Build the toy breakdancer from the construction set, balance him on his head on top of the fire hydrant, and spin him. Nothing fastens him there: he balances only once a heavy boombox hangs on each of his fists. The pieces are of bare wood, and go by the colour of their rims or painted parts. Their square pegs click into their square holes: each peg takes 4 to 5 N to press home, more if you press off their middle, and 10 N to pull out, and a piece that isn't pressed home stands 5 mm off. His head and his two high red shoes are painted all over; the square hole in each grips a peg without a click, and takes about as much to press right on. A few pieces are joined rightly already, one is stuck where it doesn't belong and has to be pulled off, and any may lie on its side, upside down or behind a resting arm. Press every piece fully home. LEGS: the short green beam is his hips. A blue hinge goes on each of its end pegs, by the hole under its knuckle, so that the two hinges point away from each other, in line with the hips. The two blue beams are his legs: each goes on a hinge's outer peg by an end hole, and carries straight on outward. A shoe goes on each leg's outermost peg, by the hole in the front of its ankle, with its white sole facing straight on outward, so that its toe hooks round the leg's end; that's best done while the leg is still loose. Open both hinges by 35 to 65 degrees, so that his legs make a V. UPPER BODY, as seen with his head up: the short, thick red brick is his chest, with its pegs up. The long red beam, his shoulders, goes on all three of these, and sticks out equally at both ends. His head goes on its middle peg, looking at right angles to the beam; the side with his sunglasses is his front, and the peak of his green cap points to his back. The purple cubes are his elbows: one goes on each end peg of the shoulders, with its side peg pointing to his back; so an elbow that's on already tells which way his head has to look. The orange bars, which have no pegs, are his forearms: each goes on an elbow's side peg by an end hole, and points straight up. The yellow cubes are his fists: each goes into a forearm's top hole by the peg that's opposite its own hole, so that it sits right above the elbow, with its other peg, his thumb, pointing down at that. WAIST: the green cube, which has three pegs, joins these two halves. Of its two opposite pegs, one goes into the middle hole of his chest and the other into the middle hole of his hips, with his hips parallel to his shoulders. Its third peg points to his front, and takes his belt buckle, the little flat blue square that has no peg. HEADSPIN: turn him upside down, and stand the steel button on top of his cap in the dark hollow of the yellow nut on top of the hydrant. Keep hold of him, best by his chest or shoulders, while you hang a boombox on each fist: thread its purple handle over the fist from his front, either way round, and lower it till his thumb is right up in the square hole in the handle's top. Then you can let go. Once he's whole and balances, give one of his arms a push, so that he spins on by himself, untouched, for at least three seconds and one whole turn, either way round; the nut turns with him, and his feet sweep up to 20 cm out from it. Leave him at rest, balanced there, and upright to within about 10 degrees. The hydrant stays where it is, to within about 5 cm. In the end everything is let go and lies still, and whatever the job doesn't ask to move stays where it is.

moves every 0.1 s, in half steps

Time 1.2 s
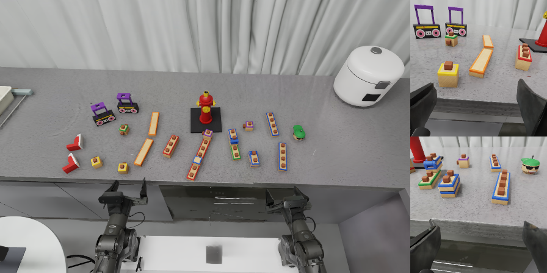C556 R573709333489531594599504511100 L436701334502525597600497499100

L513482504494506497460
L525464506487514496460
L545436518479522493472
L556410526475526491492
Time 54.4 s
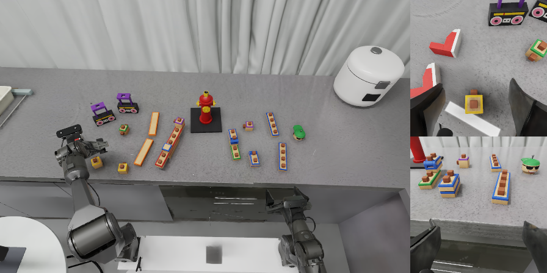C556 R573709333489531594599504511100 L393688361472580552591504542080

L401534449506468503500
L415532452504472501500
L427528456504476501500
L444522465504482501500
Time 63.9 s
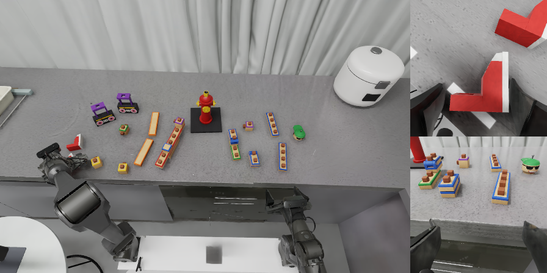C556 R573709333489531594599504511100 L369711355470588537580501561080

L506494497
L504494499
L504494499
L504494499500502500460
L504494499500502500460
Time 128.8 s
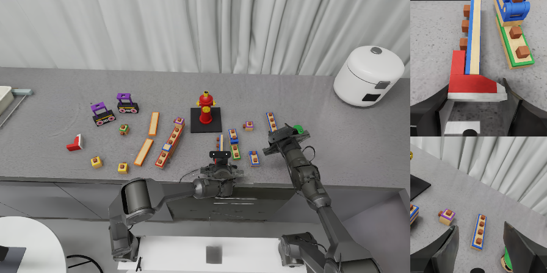C556 R569674376490531595589460522054 L521709356503577564600500494058

L497494500
L497494500
L499494501
L499494501
L499494501
L499496501
L499496501500498500523
L499496501500498500523
L499496501500498500519
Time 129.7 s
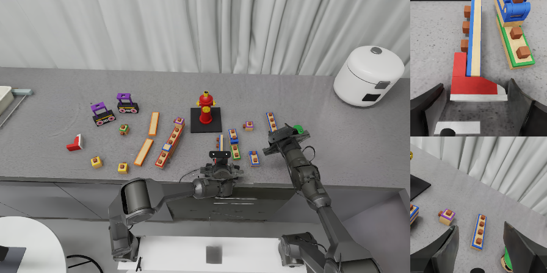C556 R569674376490531595589460522054 L521708356503577564600501494078

L500494500
L500494500
L501496501
L503496500
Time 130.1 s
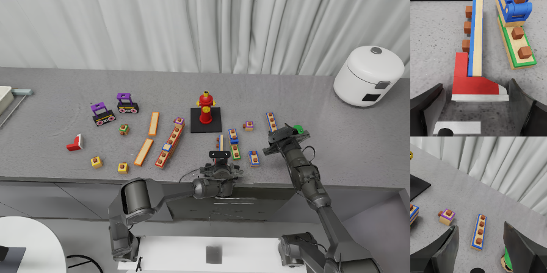C556 R569674376490531595589460522054 L521708356503577564600501495079

L503494500
L503496500
L503496500
L503496500
L503496500
L503496500
L503496500
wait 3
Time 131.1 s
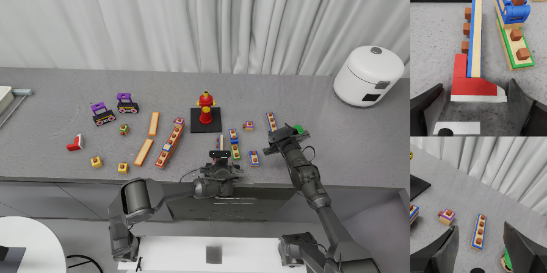C556 R569674376490531595589460522054 L521708356503577564600501495079

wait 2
L499476479
L497454459
L466434482501500504500
L437428516500502511500
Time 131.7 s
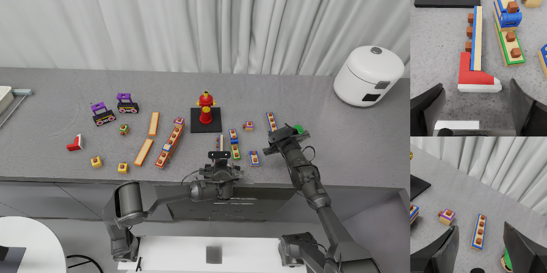C556 R569674376490531595589460522054 L519700352503577564600500495079

L407440556501502518500
L390454584502502523500
L380464591501502524500
L374472585501504527500
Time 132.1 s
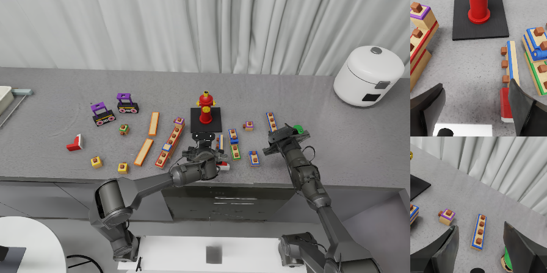C556 R569674376490531595589460522054 L502689365495576565599510496079

L371476574500506525500
L370476567500506525500
L370474558500506525500
L369474551500508525500
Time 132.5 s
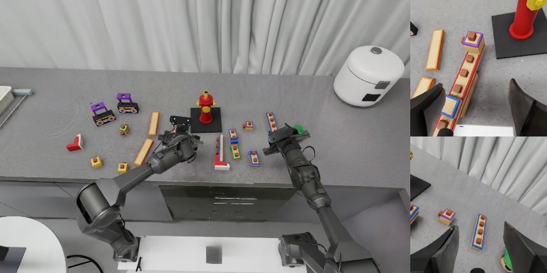C556 R569674376490531595589460522054 L479683375485575565597523496079

L366480543498506527500
L364486537497506525500
L362506530490504521500
L362522527484502515500
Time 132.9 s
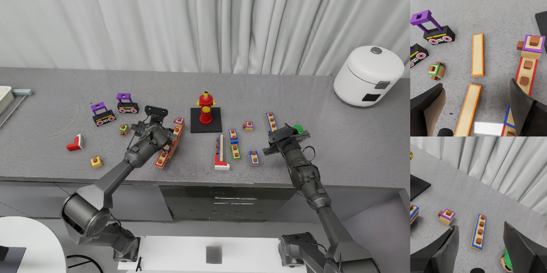C556 R569674376490531595589460522054 L454679379474574562593536496079

L367544523476498504500
L371560522473494495500
L372568520476492484500
L374574522479490478500
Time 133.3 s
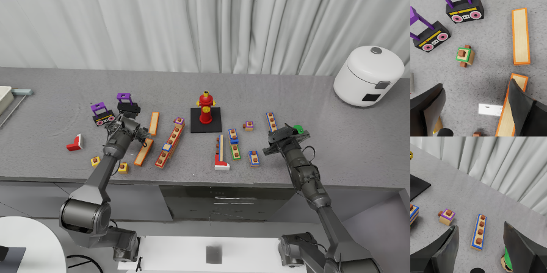C556 R569674376490531595589460522054 L429685380472583548594533498079

L371570519486490474500
L370564517495488472500
L365550513506486472500
L361540509513482473500
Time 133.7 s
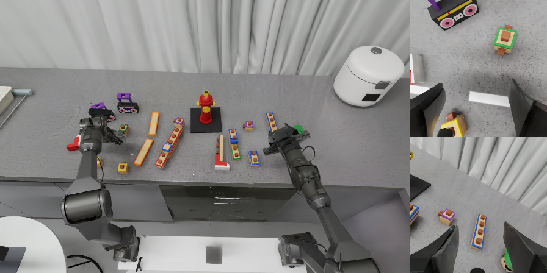C556 R569674376490531595589460522054 L405693378479590539598521505079

L357528502520480478500
L356522497526478481500
L371512496527478488500
L385506496528480492500
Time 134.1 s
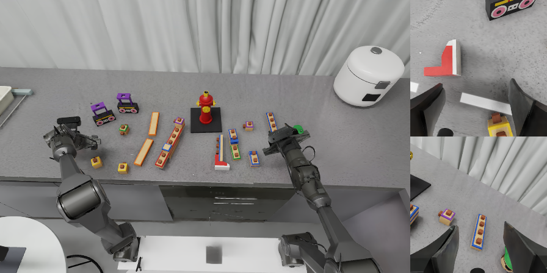C556 R569674376490531595589460522054 L383696373482589543598512517079

L408502500526482495500
L424502504524484496500
L440500507521484496500
L450500512520486498500
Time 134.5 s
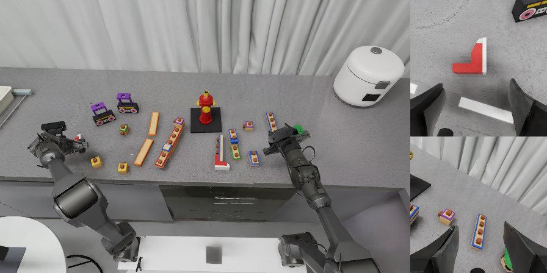C556 R569674376490531595589460522054 L373696369481586546597510522079

L462500515518488496500
L467500518517488497500
L474500519517488497500
L480500522517490497500
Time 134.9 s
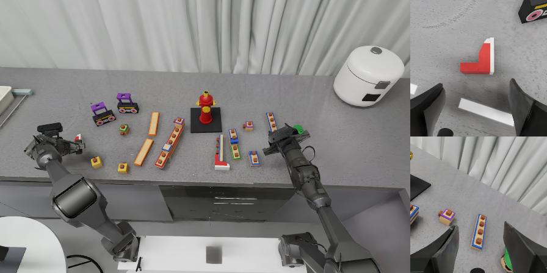C556 R569674376490531595589460522054 L371696368480586548597510523079

L480500522516490496500
L483502522514490497500
L483502519513490496500
L484502521513490496500
L483502519513490496500
L484502521513490496500
L484502521513490496500
L484502521513490496500
L484502521513490496500
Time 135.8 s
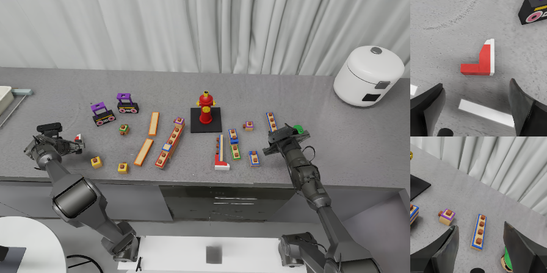C556 R569674376490531595589460522054 L371696369480585548597510523079

L483502519514490497500
L484500518513492496500
L487498515511492497500
L488500514511492497500
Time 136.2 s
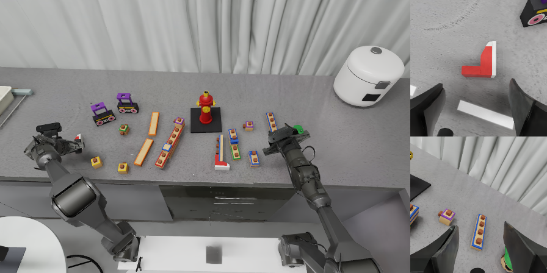C556 R569674376490531595589460522054 L370696369480585549597509524079

L490500515511492497500
L488498514511492497500
L490500515510492496500
L490500515510492496500
L491500514510492496500
L491500514510494499500
L491500514510494499500
L491498514510494499500
L490500513510492496500
L490500513510492496500
L490516524507494493500
L487530535506496492500
